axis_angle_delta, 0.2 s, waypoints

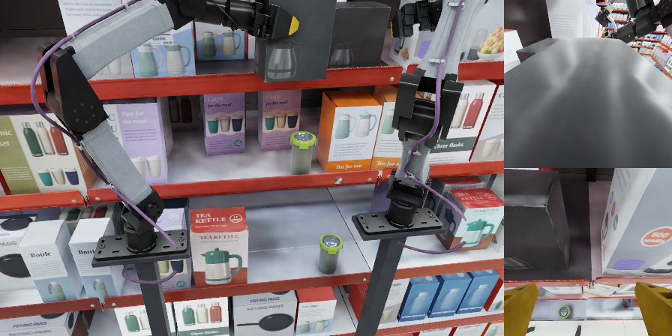R 188 -355 421, 85 -3 -52, 0 -100 5, 93. L 156 -31 450, 19 -96 -20, -98 -20 4, 71. Camera -638 152 607, 83 -12 -54, -14 -99 1

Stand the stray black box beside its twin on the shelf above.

right position: 0.0 0.0 0.0; rotation: -0.13 -0.83 0.55 0.1
left position: 1.1 0.4 4.6; rotation: -0.77 -0.61 -0.19 7.2; gripper: 3.1
